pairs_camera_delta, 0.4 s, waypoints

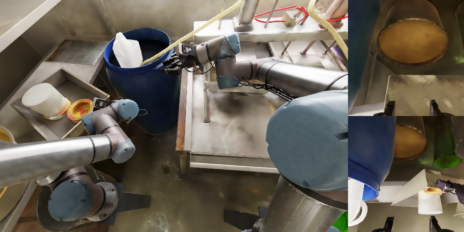R -47 -229 661, -87 10 49, -18 85 -50, 46. L -361 -50 783, -62 -9 78, -58 72 -38, 45. Camera 703, -7 -51 -86

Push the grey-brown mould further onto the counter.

R: position x=-1 y=+0 z=+1 rotation rx=+0.0 ry=+0.0 rz=-0.1 grip=-1 | L: position x=-8 y=+9 z=+23 rotation rx=-0.1 ry=+0.2 rz=+0.4 grip=-1
